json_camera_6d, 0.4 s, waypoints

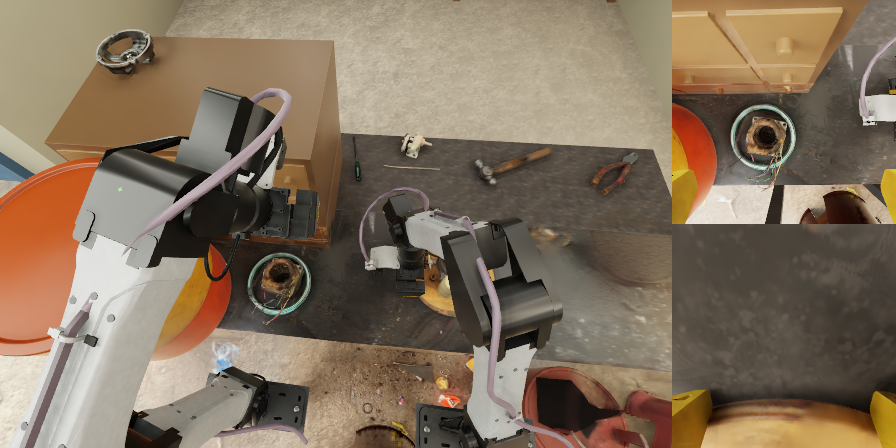R 184 118 803, 17 48 86, 8 -88 47, 80. L -97 -22 478, 9 -3 100, 99 9 -9, 94. Camera 795, -6 -45 -89
{"right": {"position": [0.184, 0.118, 0.803], "rotation": [-0.982, 0.016, 0.189, 0.076, -0.879, 0.470], "gripper": 0.080}, "left": {"position": [-0.097, -0.022, 0.478], "rotation": [0.086, -0.996, -0.033, 0.992, 0.089, -0.091], "gripper": 0.094}}

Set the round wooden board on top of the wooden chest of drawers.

{"right": {"position": [0.244, 0.117, 0.800], "rotation": [-0.955, -0.103, 0.277, 0.224, -0.866, 0.447], "gripper": 0.080}, "left": {"position": [-0.097, -0.022, 0.478], "rotation": [0.086, -0.996, -0.034, 0.992, 0.089, -0.091], "gripper": 0.094}}
